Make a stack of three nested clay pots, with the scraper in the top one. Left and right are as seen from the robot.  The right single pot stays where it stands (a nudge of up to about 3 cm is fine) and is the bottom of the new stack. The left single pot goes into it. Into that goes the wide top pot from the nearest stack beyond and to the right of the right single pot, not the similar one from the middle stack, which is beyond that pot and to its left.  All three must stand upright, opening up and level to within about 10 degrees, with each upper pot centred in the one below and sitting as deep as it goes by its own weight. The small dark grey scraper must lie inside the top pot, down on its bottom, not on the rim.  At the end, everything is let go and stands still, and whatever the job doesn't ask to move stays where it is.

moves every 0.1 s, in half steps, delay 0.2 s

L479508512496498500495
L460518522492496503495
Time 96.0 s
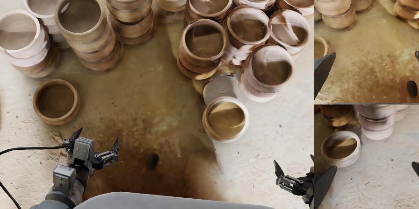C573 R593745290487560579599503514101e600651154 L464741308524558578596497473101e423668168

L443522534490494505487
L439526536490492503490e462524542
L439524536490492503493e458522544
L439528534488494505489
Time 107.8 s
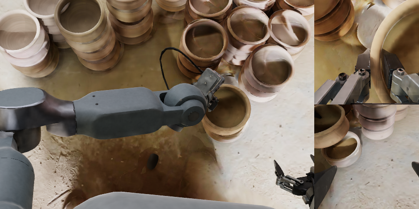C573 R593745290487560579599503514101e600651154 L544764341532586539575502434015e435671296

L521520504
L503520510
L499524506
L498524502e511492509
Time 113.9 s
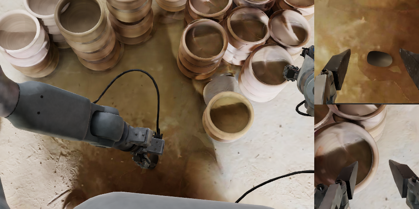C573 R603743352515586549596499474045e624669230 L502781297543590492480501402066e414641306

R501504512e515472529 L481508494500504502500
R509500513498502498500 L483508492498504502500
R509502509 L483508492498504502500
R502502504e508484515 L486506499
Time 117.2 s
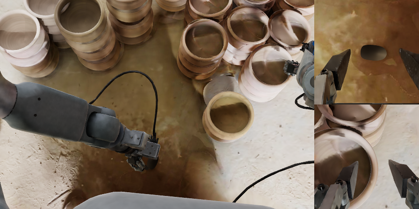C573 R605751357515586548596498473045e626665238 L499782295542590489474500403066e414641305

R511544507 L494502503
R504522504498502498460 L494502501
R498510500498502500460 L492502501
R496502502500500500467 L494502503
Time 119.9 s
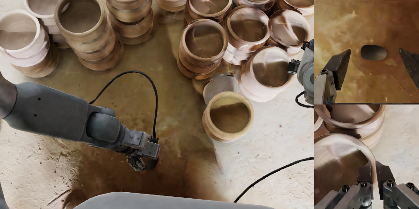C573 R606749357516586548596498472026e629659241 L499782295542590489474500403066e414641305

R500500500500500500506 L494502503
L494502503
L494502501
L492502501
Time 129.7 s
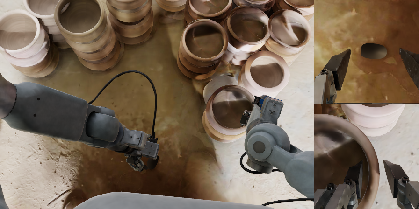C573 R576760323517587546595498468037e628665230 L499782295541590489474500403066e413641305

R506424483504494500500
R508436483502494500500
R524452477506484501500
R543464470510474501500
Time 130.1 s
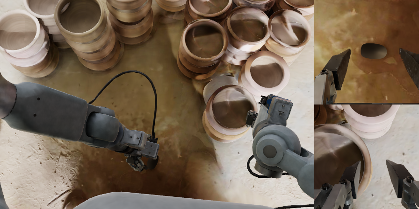C573 R577748320516586548596498471038e632657226 L499782295541590489474500403066e413641305

R549478467506480497500e539416446
R539482468506480499500e527420453 L500518498500506500500
R537480472508478501500 L500534498500508500500
R549484469506482497500 L500540498500510500500
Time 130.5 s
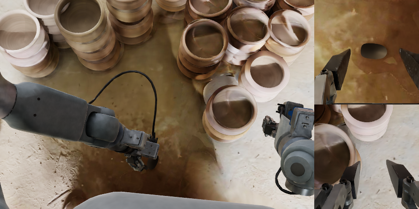C573 R583742315506583555599501487038e639641218 L498783295541591489473500404066e414642306

R528490479504488500500 L500528498500508500500
R522494482502490500500 L500526500500506500500
R520492484504490500500 L504526496500506500500
R521494486504492500500 L502526496500506500500
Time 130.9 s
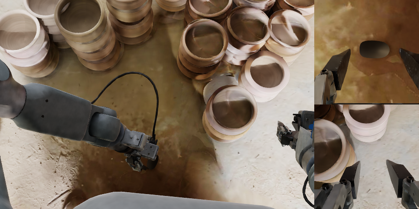C573 R591739311500581559600501499038e643627213 L498790295540591487468500405066e418646306

R515498486 L502520496
R515496488500496500500 L502518498500506500500
R515496490502494500500 L504516496500506500500
R517496490502494498500 L504516498e504516496
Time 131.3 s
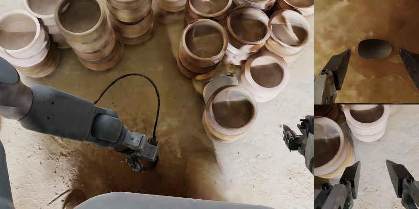C573 R593738309498580560600501502038e643621211 L498794295540591485465500406066e420648306

R517498490502494498500 L502516498500504500500e501516494
R512498495 L504510498
R508502495 L504504502
R504502498 L508498497
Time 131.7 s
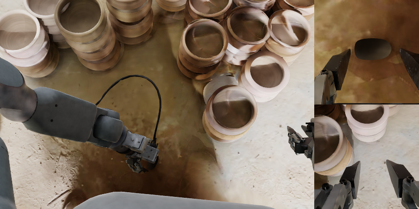C573 R596737308496579561600500506038e643617211 L497797295539591484463500407066e421650305

R504502498 L508498497
R504502500 L506498497
R504500500 L506498499
L506498497
L506498497
L506498499
L506498499
L506498497
L506498497
L506498499
L506498499
L506498497
L506498497
L506498499
L506498499
L506498497
L506498497
L506498499
L506498499
L506498497
L506498497
L506498499
L506498499
L510502497500502498500
L516506494502504496500
L514506495
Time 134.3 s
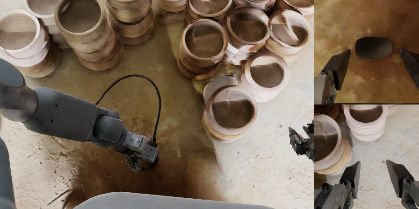C573 R596737308496579561600500506038e643617211 L498797295539591484463500407066e421651305

L508506497
L504506500
L506506499
L506504497
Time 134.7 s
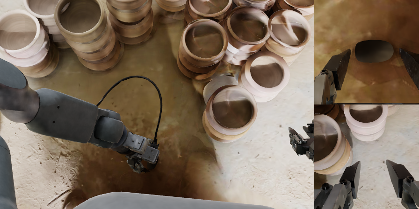C573 R596737308496579561600500506038e643617211 L499798294540590484462501408066e422652305

L506504497
L506504497
L500500500
hold
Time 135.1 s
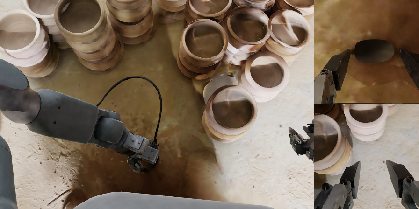C573 R596737308496579561600500506038e643617211 L499799294540590484462501408067e422652305

hold
hold
L502498500500500500473
L502496500500500500473
L502496502500500500480
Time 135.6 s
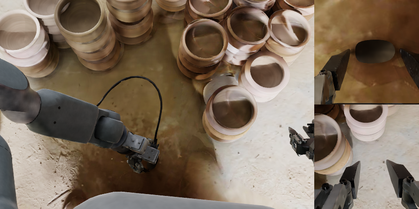C573 R596737308496579561600500506038e643617211 L499799294540590484462500408057e422652305

L500498502500500500489
L500480502500500500489
L500462502500500500489
L504434502
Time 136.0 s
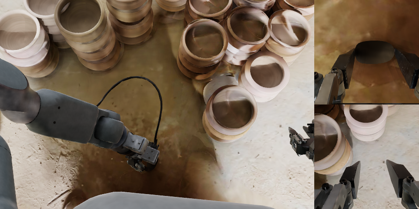C573 R596737308496579561600500506038e643617211 L498797294540590484462500408053e420649305

L506414497
L508438497
L510474495e485492495
L505496493e491506495
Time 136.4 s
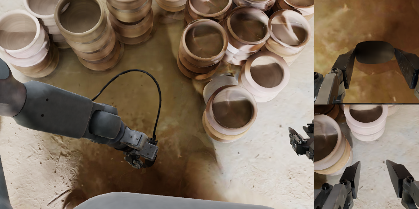C573 R596737308496579561600500506038e643617211 L498785295540590484462501408053e417644306

L506500495
L506498495
L504498498
L504498498
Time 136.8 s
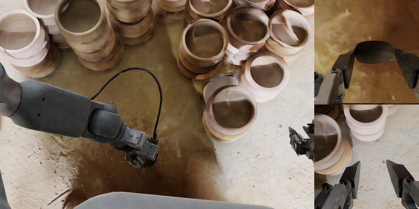C573 R596737308496579561600500506038e643617211 L498785295540590484462500408053e415642306

L504498498
L504498500
L504498500
L504498500
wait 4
L515480507500496500490
L527460513500492500490
L547434523502488500490
L551422529502486500490
L559414530500486498490
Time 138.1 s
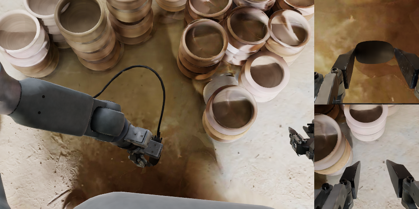C573 R596737308496579561600500506038e643617211 L503778297539591486467500406053e415640307

L558414532500486498490e488478501
L560414532502486498490e492482501
L559416528502486498490
L566422534502486498490
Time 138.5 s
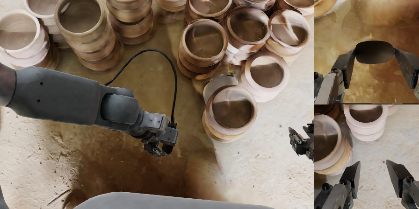C573 R596737308496579561600500506038e643617211 L514762302541591490477500403053e414635308

L572428537500484498490
L572446539500486498490
L568462537502488500490e553480527
L554476537502490500490e555474527
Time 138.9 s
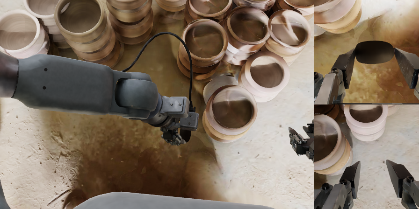C573 R596737308496579561600500506038e643617211 L529747309543590494488499401053e420632311

L552486539502492502490
L555496543502488502490
L560494540502488500490
L558498536500490500490e564486518
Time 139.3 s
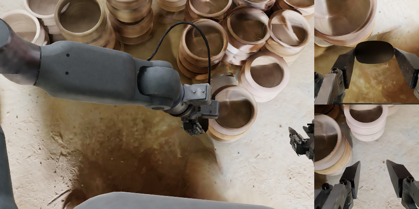C573 R596737308496579561600500506038e643617211 L540744316542591498495500400053e430630315

L560502540500488500490e574480519
L555500545504490502490
L549516543502490504490
L554528537500490502490
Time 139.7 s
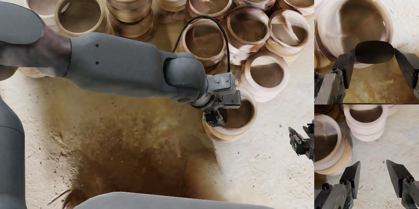C573 R596737308496579561600500506038e643617211 L552744322542591501502500400053e442630317

L539526526500492502490
L522540518500494504490e552506499
L515556513501498506490e558512498
L505544510503500506490
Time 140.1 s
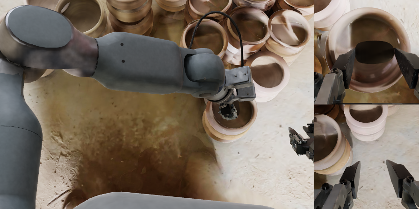C573 R596737308496579561600500506038e643617211 L560751325541591502506499400053e452633317

L501538512501498506490
L505542508
L504544504501500506490
L498532504
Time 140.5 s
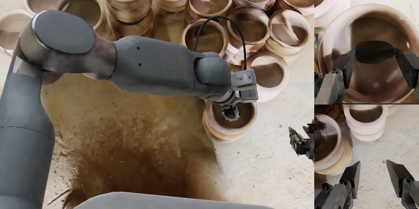C573 R596737308496579561600500506038e643617211 L561758326538592502506500400053e458636316

L500524504
L500522504
L502522502500498502490
L502520502
